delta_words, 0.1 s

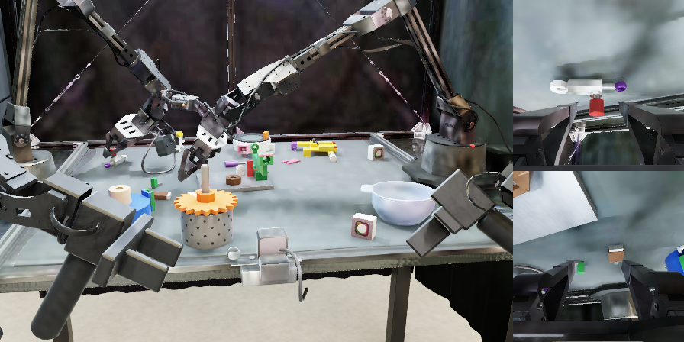R -145 312 1006, -64 77 5, -13 -4 -99, 54. L -363 329 1216, -64 75 18, -28 -1 -96, 46. Camera 369, 0 30 95, 100 0 0

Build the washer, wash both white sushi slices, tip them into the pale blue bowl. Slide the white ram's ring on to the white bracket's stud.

R left 11 down 5 near 21 ccw 4 tipleft 2 close 1 L tipaway 0 close 1
